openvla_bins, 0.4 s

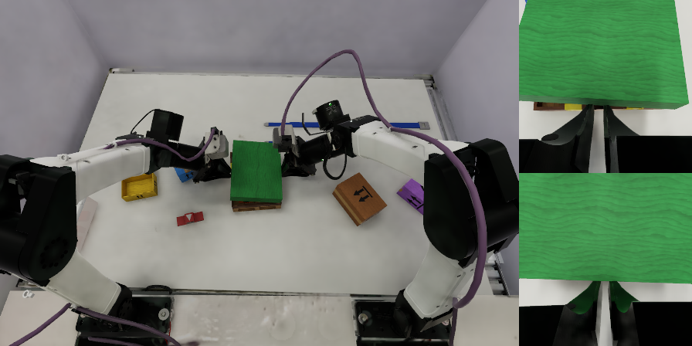R 64 -5 723, -80 31 52, -6 -89 45, 8. L -84 -3 714, 87 16 46, 7 89 -44, 8. Camera 706, -1 -45 -89

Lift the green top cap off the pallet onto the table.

129 127 128 128 129 127 24 129 128 127 129 128 128 21
